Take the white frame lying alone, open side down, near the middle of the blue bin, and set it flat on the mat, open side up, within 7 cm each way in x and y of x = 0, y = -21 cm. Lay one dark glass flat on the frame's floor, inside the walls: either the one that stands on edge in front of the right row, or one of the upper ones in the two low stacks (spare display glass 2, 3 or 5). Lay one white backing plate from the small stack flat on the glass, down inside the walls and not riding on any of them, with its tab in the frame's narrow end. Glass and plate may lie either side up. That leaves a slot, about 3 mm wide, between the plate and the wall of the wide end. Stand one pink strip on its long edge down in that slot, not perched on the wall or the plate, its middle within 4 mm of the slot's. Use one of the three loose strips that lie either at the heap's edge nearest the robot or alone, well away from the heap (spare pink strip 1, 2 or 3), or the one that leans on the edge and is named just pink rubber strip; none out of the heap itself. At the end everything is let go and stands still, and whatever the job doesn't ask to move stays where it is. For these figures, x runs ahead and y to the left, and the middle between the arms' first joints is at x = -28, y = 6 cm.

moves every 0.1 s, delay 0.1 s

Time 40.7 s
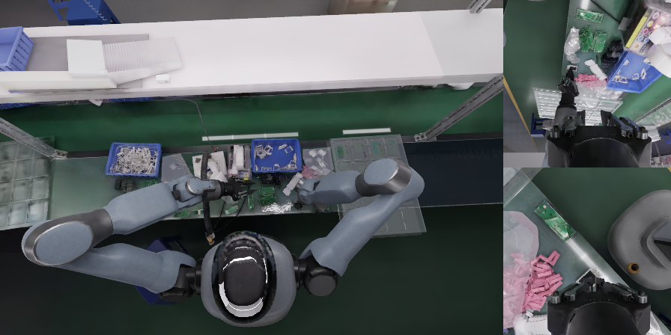C572 R555818309499600499442499418007e593662299 L502747312574564522471501596027e391640255

R501498512501465499500e472486510
R501499513502466499500e468486511
R501499512501470500500
R501500511501474500500
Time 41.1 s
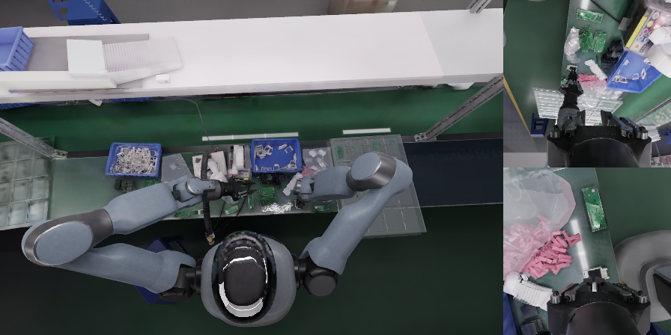C572 R554818312499600499489499401007e584657302 L502747312574564522471501596027e391640255

R501501511501487500500
R501502507501497500500
R501501506
R500500505
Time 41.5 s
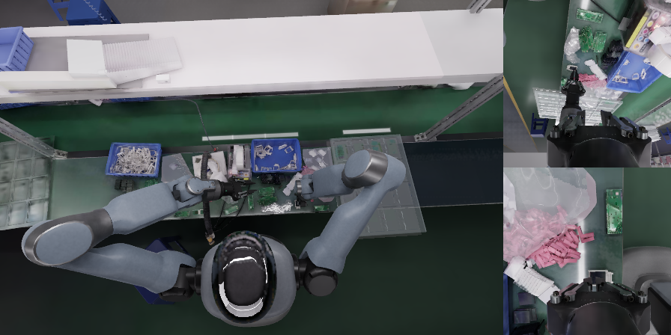C572 R555819314499600499506499400007e580657304 L502747312574564522471501596027e391640255

R499500505
R499500505
R499499505
R499499504
R499499503
R499499503
